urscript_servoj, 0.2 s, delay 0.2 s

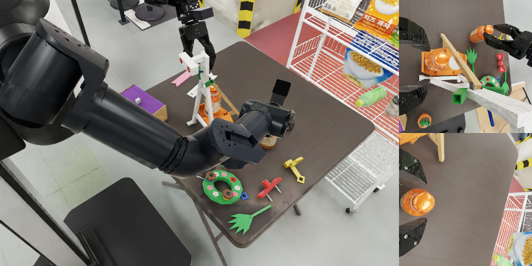R joints -44 -35 55 -60 -48 32 11, 627 -240 -35, 58 30 -76, 46 -89 -1, 61. L joints -69 29 -80 -74 20 29 -62, 519 21 96, -7 -50 -86, -99 14 0, 56. Camera -38 -644 820, 39 49 -78, 78 -63 0
servoj([-0.7610, -0.6098, 0.9646, -1.0494, -0.8350, 0.5664, 0.1848]) # right
rq_move(88) # right
servoj([-1.2049, 0.4980, -1.3999, -1.2963, 0.3434, 0.5047, -1.0874]) # left
rq_move(102) # left

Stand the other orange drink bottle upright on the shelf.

servoj([-0.7766, -0.5785, 0.9756, -0.9939, -0.8169, 0.5527, 0.1975]) # right
rq_move(199) # right
rq_move(101) # left
